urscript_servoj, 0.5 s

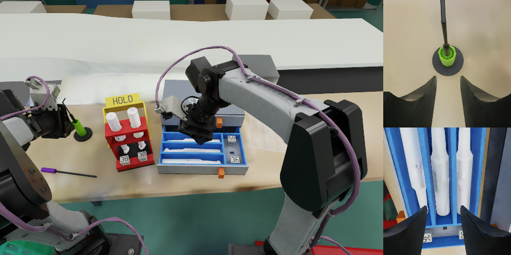R joints 32 104 89 -61 -16 -58, 310 -14 128, 5 35 -94, 100 2 6, 43. L joints 43 84 47 -4 33 26, 327 427 108, 83 3 -56, 3 -100 -1, 31. Camera -69 -6 628, 64 3 -77, 7 -100 2
servoj([0.5577, 1.8204, 1.5617, -1.0726, -0.2727, -1.0077]) # right
rq_move(129) # right
servoj([0.7484, 1.4732, 0.8257, -0.0762, 0.5763, 0.4609]) # left
rq_move(164) # left

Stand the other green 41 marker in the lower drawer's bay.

servoj([0.4154, 1.6408, 1.3613, -0.9645, -0.1368, -0.8276]) # right
rq_move(127) # right
rq_move(162) # left
